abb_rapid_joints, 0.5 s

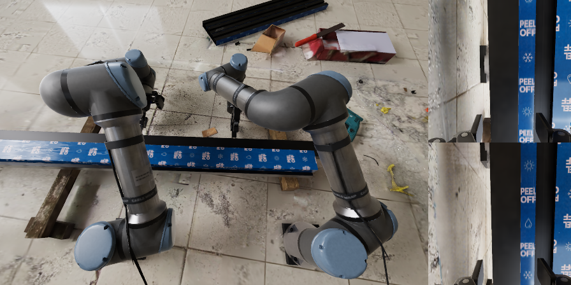R joints -59 -151 -57 -149 121 90, 423 -72 91, -100 1 -4, -4 -1 100, 60. L joints -76 -144 -69 -144 104 89, 422 358 100, -100 0 -5, -5 -2 100, 60. Camera 72 11 774, 41 1 -91, 3 -100 0
T_ROB_R: MoveAbsJ [-59.1,-150.8,-56.9,-149.2,121.4,90.4], vmax, fine, tool0;
T_ROB_R: g_MoveTo 59.8;
T_ROB_L: MoveAbsJ [-76.4,-144.2,-68.9,-143.9,103.7,89.3], vmax, fine, tool0;
T_ROB_L: g_MoveTo 59.6;

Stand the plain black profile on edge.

T_ROB_R: MoveAbsJ [-56.6,-145.8,-69.0,-143.6,123.3,89.7], vmax, fine, tool0;
T_ROB_R: g_MoveTo 59.5;
T_ROB_L: MoveAbsJ [-75.2,-139.4,-80.7,-138.1,104.8,89.0], vmax, fine, tool0;
T_ROB_L: g_MoveTo 59.8;
